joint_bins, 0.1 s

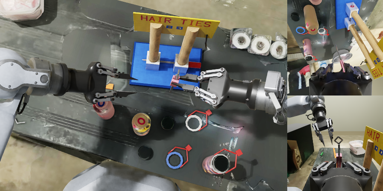R joints -20 35 -43 87 46 13 -53, 397 -43 325, 2 94 -33, 100 -2 0, 14. L joints 73 -70 -32 -116 -162 -7 -77, 357 53 331, 28 -78 -57, 95 14 27, 29. Camera 165 -23 1134, 21 6 -98, 26 -97 0

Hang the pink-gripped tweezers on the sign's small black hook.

123 125 129 133 129 127 140 0 132 130 129 125 134 141 134 86
